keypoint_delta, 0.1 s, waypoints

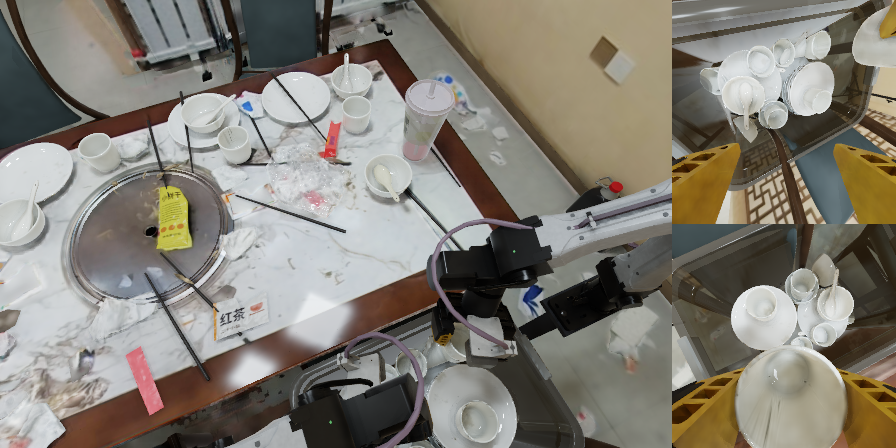R 237 725 141, -7 87 -49, -100 -3 7, 72. L 84 703 13, 41 91 5, 90 -41 15, 93. Camera 1100, 0 88 47, 100 0 0

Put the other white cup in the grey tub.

R520554460520498522551504480 L501500500502499501493501499
